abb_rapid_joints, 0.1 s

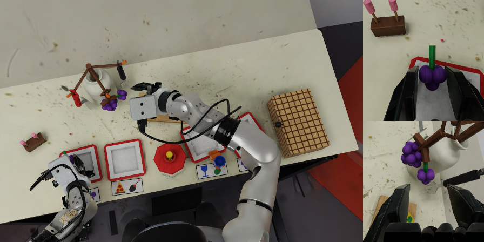R joints -80 -42 62 10 26 15 29, 387 29 132, 47 69 -55, 81 -9 58, 41. L joints -9 74 -36 -32 -83 -3 63, 282 232 47, 81 26 -53, 31 -95 0, 27. Camera 68 -26 935, 28 -6 -96, -20 -98 0
T_ROB_R: MoveAbsJ [-79.7,-42.1,62.2,9.7,25.5,15.5,28.6], vmax, fine, tool0;
T_ROB_R: g_MoveTo 41.3;
T_ROB_L: MoveAbsJ [-9.2,73.5,-35.6,-32.3,-82.6,-2.8,62.6], vmax, fine, tool0;
T_ROB_L: g_MoveTo 27.3;

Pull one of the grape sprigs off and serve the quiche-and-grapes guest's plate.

T_ROB_R: MoveAbsJ [-80.0,-40.2,63.4,13.1,23.1,13.8,28.3], vmax, fine, tool0;
T_ROB_R: g_MoveTo 41.5;
T_ROB_L: MoveAbsJ [-8.6,71.0,-37.2,-29.6,-79.6,-3.6,60.9], vmax, fine, tool0;
T_ROB_L: g_MoveTo 25.3;
